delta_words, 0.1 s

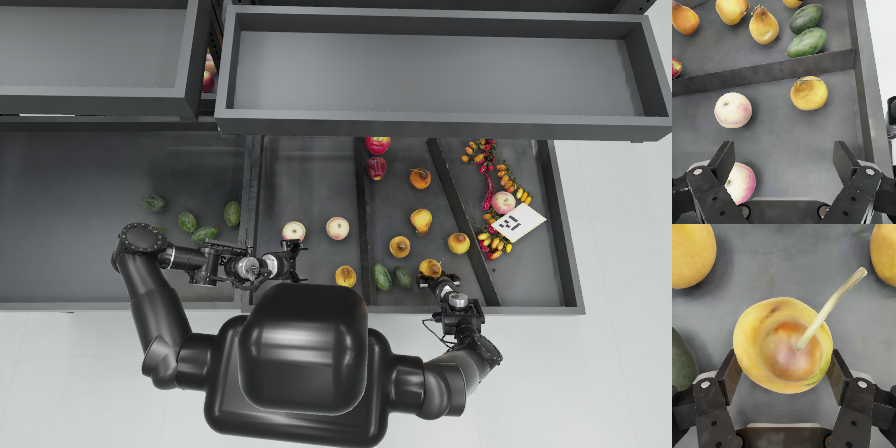R 360 1373 262, -4 84 54, 100 1 7, 71. L -73 1171 251, 56 80 21, 0 26 -97, 87. Camera 1406, 2 95 31, 100 -2 0

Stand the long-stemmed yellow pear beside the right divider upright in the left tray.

R right 1 up 1 near 1 tipaway 0 close 41 L right 0 open 1
